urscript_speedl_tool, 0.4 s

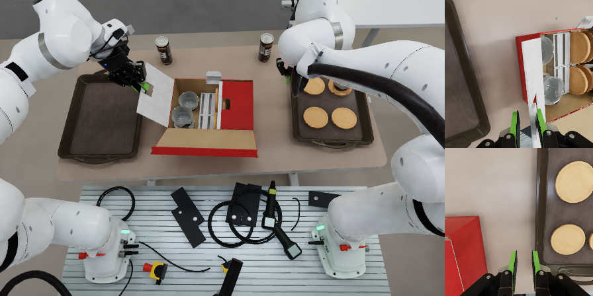R 228 784 621, 0 100 0, 100 0 -4, 25. L -271 739 558, 39 92 -8, 92 -39 -3, 25. Camera 959, -1 91 42, 100 1 0

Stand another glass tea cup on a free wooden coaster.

speedl(in_tool([-0.054, -0.134, 0.002, 0.00, 0.00, 0.00]), a=5) # right
rq_move(185) # right
speedl(in_tool([0.000, 0.000, 0.000, 0.00, 0.00, 0.00]), a=5) # left
rq_move(182) # left
